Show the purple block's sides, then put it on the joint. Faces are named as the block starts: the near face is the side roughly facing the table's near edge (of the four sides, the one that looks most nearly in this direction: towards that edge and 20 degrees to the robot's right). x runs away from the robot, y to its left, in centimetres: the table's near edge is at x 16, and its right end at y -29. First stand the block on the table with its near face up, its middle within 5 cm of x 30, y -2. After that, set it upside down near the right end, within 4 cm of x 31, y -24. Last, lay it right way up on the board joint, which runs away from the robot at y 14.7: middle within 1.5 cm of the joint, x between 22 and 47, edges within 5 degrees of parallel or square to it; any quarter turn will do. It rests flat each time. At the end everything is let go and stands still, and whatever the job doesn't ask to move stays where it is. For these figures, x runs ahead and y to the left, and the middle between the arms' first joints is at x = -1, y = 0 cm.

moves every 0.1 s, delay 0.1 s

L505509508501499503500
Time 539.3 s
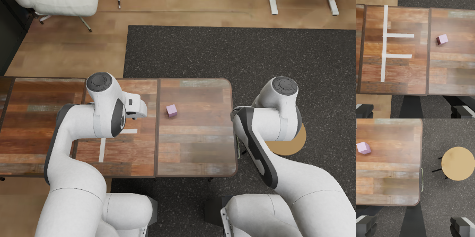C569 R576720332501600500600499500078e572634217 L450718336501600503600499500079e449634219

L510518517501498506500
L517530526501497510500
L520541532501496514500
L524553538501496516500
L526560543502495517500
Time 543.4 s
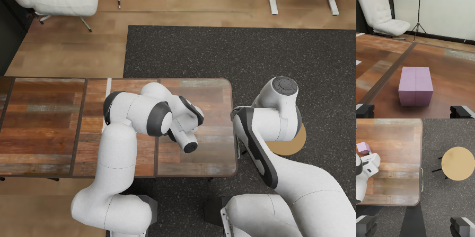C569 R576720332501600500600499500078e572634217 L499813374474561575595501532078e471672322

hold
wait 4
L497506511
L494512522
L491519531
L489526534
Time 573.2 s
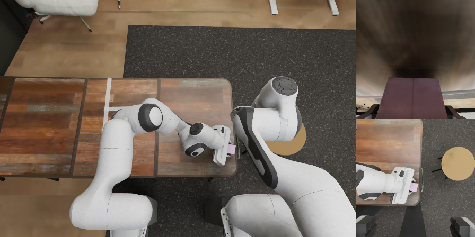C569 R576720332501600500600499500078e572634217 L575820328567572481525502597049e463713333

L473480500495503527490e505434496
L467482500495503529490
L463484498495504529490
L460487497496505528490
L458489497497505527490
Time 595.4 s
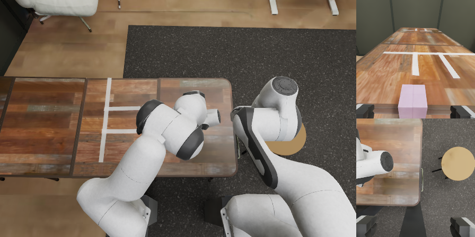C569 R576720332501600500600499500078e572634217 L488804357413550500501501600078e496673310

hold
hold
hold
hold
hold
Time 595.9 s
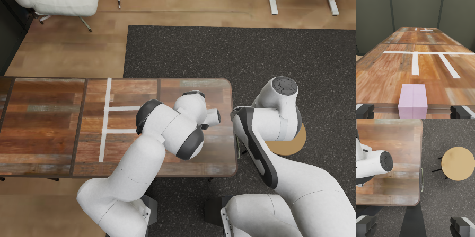C569 R576720332501600500600499500078e572634217 L488804357414551500501501600078e496673310

hold
hold
hold
hold
hold
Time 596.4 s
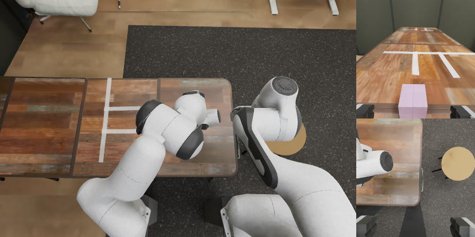C569 R576720332501600500600499500078e572634217 L488804357414551500501501600078e496673310

hold
hold
hold
hold
hold
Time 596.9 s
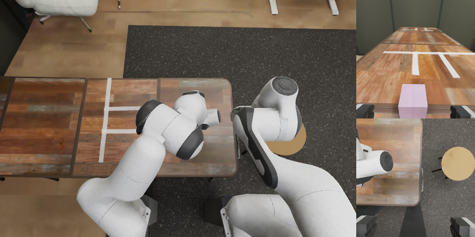C569 R576720332501600500600499500078e572634217 L488804357414551500501501600078e496673310

done
